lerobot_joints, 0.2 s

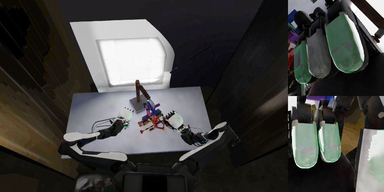R joints -65 -53 45 -3 89 -76, 360 -86 183, 1 90 -43, -56 -35 -75, 7, tips 45 93 70, 49 60 74, 24 79 11, 36 79 -5, 51 78 -21. L joints 38 -29 26 -49 -32 114, 352 175 170, 9 -36 -93, 95 -26 19, 49, tips 19 -113 69, 21 -37 73, 16 -78 7, 32 -76 -5, 50 -74 -17. Camera -192 45 1306, 56 2 -83, 3 -100 0
{"right_j1.pos": -65.4, "right_j2.pos": -53.1, "right_j3.pos": 44.7, "right_j4.pos": -2.5, "right_j5.pos": 88.9, "right_j6.pos": -75.5, "right_grip.pos": 7, "right_thumb_x.pos": 45.1, "right_thumb_y.pos": 93.3, "right_thumb_z.pos": 70.5, "right_index_x.pos": 48.6, "right_index_y.pos": 60.1, "right_index_z.pos": 74.2, "right_middle_x.pos": 24.3, "right_middle_y.pos": 78.9, "right_middle_z.pos": 10.7, "right_ring_x.pos": 36.1, "right_ring_y.pos": 79.1, "right_ring_z.pos": -5.5, "right_little_x.pos": 50.8, "right_little_y.pos": 77.7, "right_little_z.pos": -20.7, "left_j1.pos": 37.8, "left_j2.pos": -29.1, "left_j3.pos": 25.6, "left_j4.pos": -48.9, "left_j5.pos": -31.6, "left_j6.pos": 113.9, "left_grip.pos": 51, "left_thumb_x.pos": 19.2, "left_thumb_y.pos": -113.4, "left_thumb_z.pos": 69.4, "left_index_x.pos": 21.0, "left_index_y.pos": -36.7, "left_index_z.pos": 72.8, "left_middle_x.pos": 15.9, "left_middle_y.pos": -77.6, "left_middle_z.pos": 7.1, "left_ring_x.pos": 32.4, "left_ring_y.pos": -76.4, "left_ring_z.pos": -5.2, "left_little_x.pos": 49.5, "left_little_y.pos": -74.3, "left_little_z.pos": -17.5}

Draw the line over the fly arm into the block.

{"right_j1.pos": -65.5, "right_j2.pos": -53.0, "right_j3.pos": 44.6, "right_j4.pos": -2.2, "right_j5.pos": 89.2, "right_j6.pos": -75.9, "right_grip.pos": 31, "right_thumb_x.pos": 44.9, "right_thumb_y.pos": 97.9, "right_thumb_z.pos": 72.1, "right_index_x.pos": 49.0, "right_index_y.pos": 55.8, "right_index_z.pos": 76.1, "right_middle_x.pos": 24.3, "right_middle_y.pos": 78.9, "right_middle_z.pos": 10.7, "right_ring_x.pos": 36.1, "right_ring_y.pos": 79.1, "right_ring_z.pos": -5.4, "right_little_x.pos": 50.8, "right_little_y.pos": 77.7, "right_little_z.pos": -20.7, "left_j1.pos": 37.8, "left_j2.pos": -29.1, "left_j3.pos": 25.6, "left_j4.pos": -48.9, "left_j5.pos": -31.6, "left_j6.pos": 113.9, "left_grip.pos": 57, "left_thumb_x.pos": 19.3, "left_thumb_y.pos": -113.1, "left_thumb_z.pos": 69.4, "left_index_x.pos": 21.1, "left_index_y.pos": -37.6, "left_index_z.pos": 72.7, "left_middle_x.pos": 15.9, "left_middle_y.pos": -77.6, "left_middle_z.pos": 7.0, "left_ring_x.pos": 32.4, "left_ring_y.pos": -76.4, "left_ring_z.pos": -5.2, "left_little_x.pos": 49.6, "left_little_y.pos": -74.3, "left_little_z.pos": -17.5}
